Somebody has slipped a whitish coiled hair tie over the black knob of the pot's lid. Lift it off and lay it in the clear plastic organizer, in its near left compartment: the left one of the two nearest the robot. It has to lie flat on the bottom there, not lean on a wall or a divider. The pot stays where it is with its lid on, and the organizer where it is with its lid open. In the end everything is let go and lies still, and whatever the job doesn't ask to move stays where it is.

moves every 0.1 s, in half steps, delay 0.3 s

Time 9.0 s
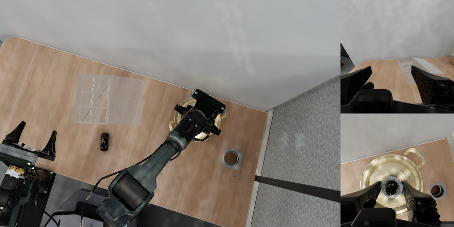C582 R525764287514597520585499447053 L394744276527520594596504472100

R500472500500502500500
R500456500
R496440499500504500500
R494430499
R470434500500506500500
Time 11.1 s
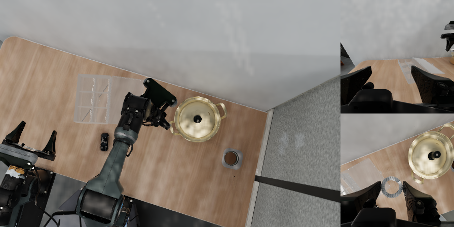C582 R485751291513598513578498437053 L394744276527520594596504472100

R442502492496506499500
R438506493494506501500
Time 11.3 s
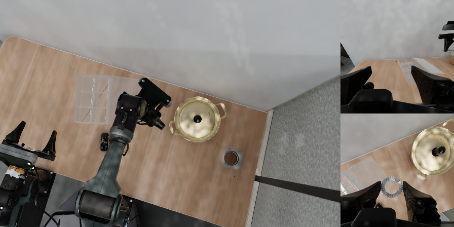C582 R480752291512598512576498436053 L394744276527520594596504472100

R424508493494508501500
R445506494496504501500
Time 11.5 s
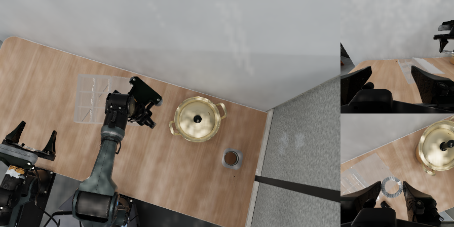C582 R474752292512598512576499435053 L394744276527520594596504472100

R445510494494504501500
R438516493492504501500
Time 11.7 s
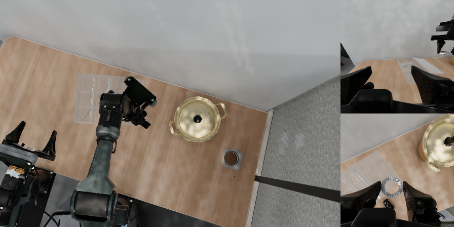C582 R468753292512599511575499433053 L394744276527520594596504472100

R424522495492506503500
R443516494494506501500
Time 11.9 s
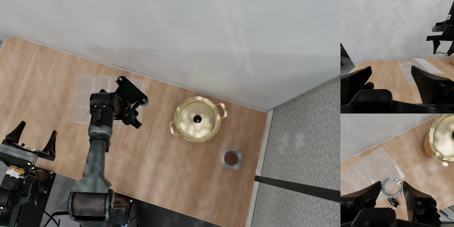C582 R462753292511599511574499433053 L394744276527520594596504472100

R443516496494506501500
R433516498494506503500
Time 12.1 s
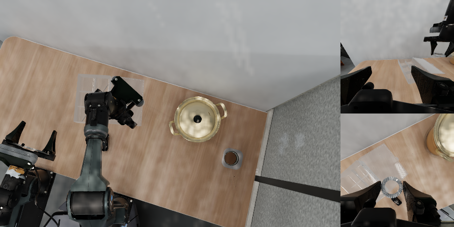C582 R457754292511599510573499432053 L394744276527520594596504472100

R421520500495508505500
R439514501494506503500
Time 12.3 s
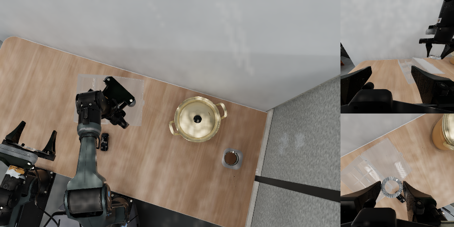C582 R452755292510599509572499431053 L394744276527520594596504472100

R439514501494506503500
R432514502494506503500
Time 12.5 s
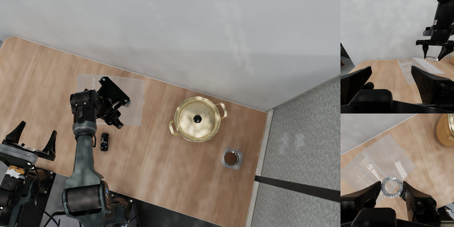C582 R447757292510599508571499430053 L394744276527520594596504472100

R423516499495508505500
R441512497494506503500
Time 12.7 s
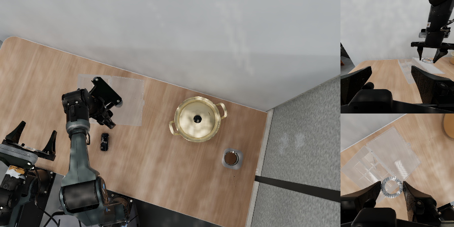C582 R442758292509599507571499429053 L394744276527520594596504472100

R451516497494504503500
R455518499492504503500
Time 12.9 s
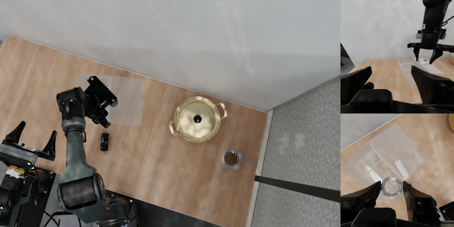C582 R436760293508599506569499428053 L394744276527520594596504472100

R459520498492504503500
R461518498492504503500
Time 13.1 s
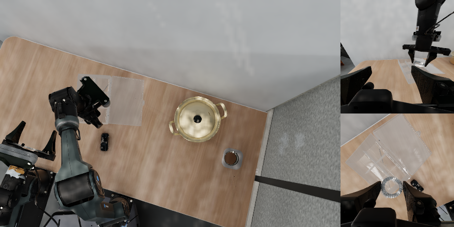C582 R430761293506600505568500427053 L394744276527520594596504472100

R473510496
R483512496
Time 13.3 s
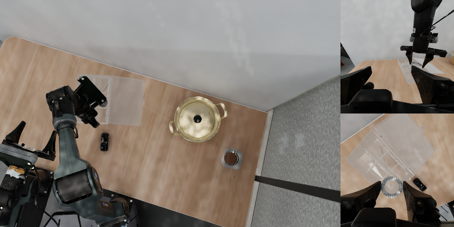C582 R427763293506600504568499426053 L394744276527520594596504472100

R490514498494502501500
R490516498492502503500
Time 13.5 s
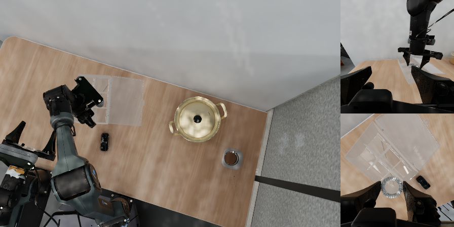C582 R424764293505600503567499426053 L394744276527520594596504472100

R488516498492500503500
R490512499494500503500
